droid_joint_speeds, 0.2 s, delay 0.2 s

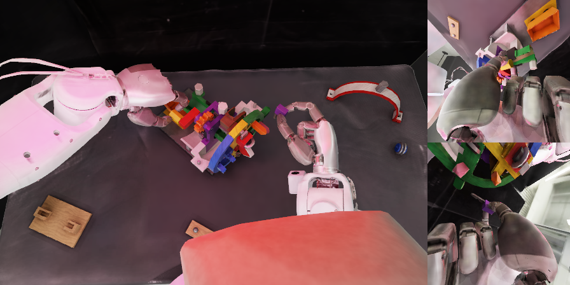R joints 12 -36 49 108 -96 -48 -16, 476 -88 209, 70 71 -9, -71 71 0, 11, tips -43 -84 195, -41 -102 194, -25 -78 97, -5 -81 91, 14 -87 81. L joints 95 -57 -17 89 -105 0 26, 487 157 195, 6 -24 -97, 75 -63 20, 16, tips -43 82 193, -44 107 194, -27 76 99, -5 79 94, 13 84 84. Camera 175 75 803, 37 -1 -93, -3 -100 0

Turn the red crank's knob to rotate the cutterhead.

[0.00, 0.00, 0.00, 0.00, 0.00, 0.00, 0.00, 1.00, 0.000, 0.000, 0.000, 0.000, 0.000, 0.000, 0.000, 0.000, 0.000, 0.000, 0.000, 0.000, 0.000, 0.000, 0.000, 0.06, 0.09, -0.19, -0.07, 0.07, -0.13, -0.04, 0.95, 0.000, 0.000, 0.000, 0.000, 0.000, 0.000, 0.000, 0.000, 0.000, 0.000, 0.000, 0.000, 0.000, 0.000, 0.000]
